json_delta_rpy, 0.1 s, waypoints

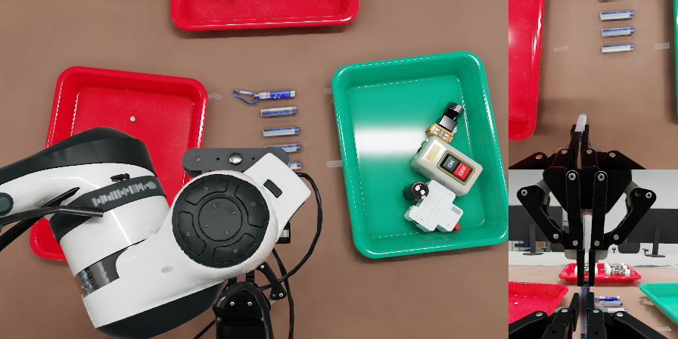R 306 15 119, 100 -1 0, -1 -100 1, 13. L 314 13 153, -1 0 -100, -1 -100 0, 8. Camera 307 -18 865, 14 2 -99, -2 -100 -2

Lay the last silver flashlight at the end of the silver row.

{"right": {"position": {"x": -0.4, "y": -0.1, "z": -0.2}, "rotation": {"roll": 0.1, "pitch": 0.0, "yaw": 0.2}, "grip": 0.00}, "left": {"position": {"x": -1.0, "y": 2.3, "z": 3.8}, "rotation": {"roll": -0.4, "pitch": -0.7, "yaw": -0.3}, "grip": 0.01}}
